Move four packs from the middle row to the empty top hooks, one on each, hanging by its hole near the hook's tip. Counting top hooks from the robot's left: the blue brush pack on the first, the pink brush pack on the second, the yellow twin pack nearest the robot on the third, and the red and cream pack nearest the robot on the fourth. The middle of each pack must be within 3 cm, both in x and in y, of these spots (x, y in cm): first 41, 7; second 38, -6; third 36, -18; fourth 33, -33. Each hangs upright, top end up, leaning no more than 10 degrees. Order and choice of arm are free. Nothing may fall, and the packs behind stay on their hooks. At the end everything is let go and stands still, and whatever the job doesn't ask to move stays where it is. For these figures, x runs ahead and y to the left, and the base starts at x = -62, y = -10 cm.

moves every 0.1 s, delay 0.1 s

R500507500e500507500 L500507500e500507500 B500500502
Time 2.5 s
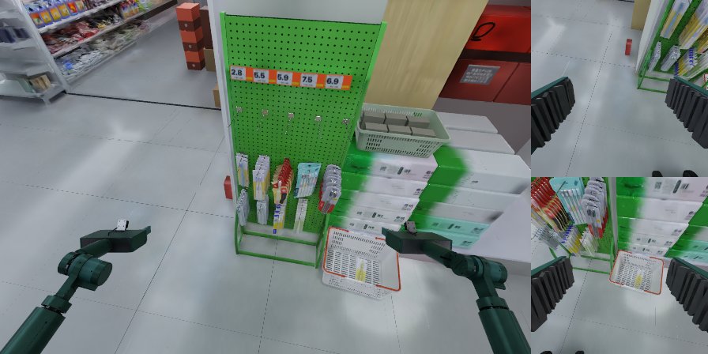C546 R616693371500567574600502498080e617644244 L386692372502567574600498499080e381644246 E500545

R502514499e500514499 L498513502e499514501
R502517499e500518499 L498516502e499517501
R501518499e500518500 L498517501e500518501
R501518500e500517500 L498517501e500517501
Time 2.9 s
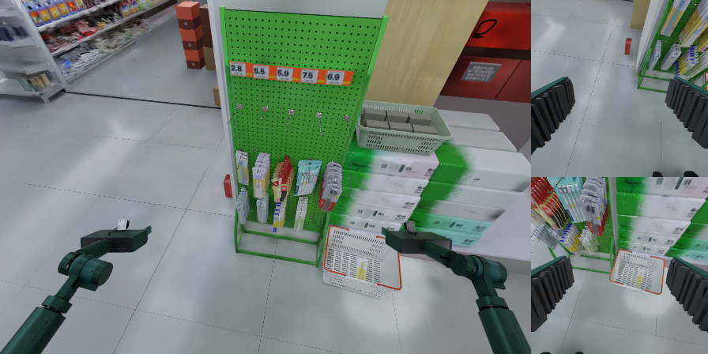C545 R616699375500567574600503498080e618649248 L386698374502567574600498500080e382649248 E500545

R501517500e500517500 L499517502e499517501
R501517500e500518500 L499516502e499518501
R501518500e500518500 L498516501e500518501
R501518499e500517500 L498517501e500517500
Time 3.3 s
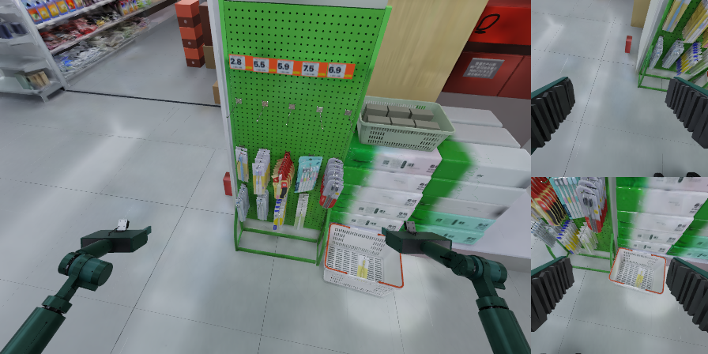C545 R620695374500567574600503497080e620645248 L390694376502567574600498499080e385645249 E500545

R501517499e500517499 L499517501e499517501
R501517500e500518500 L499516502e499518501
R501517500e500518500 L499517502e500518501
R500518500e500517500 L499517501e500517501
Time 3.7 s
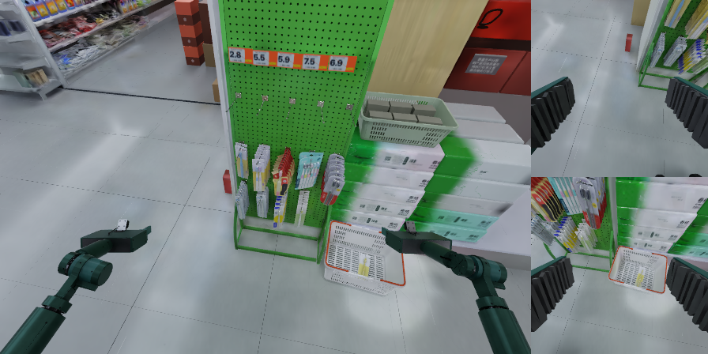C545 R617694376500567574600503498080e618644249 L387693377502567574600498499080e383644250 E500545

R501518499e500517500 L498517501e499517500
R501517499e500518499 L498517501e499518501
R501518500e500518500 L499517501e500518501
R501518500e500517500 L499517502e500517501
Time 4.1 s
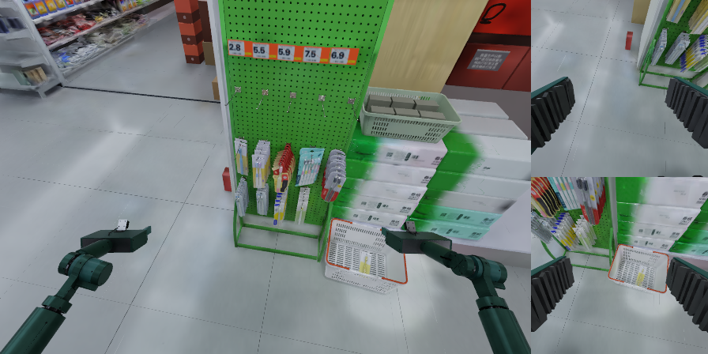C545 R620694376499567574600503499080e622644249 L390694374501567574600498501080e387644247 E500545

R501517500e500517500 L498516502e499517501
R500511500e500512500 L498510501e499512501
R500505500e500506500 L498505501e500506500
R501503499e501504500 L499502501e500504501
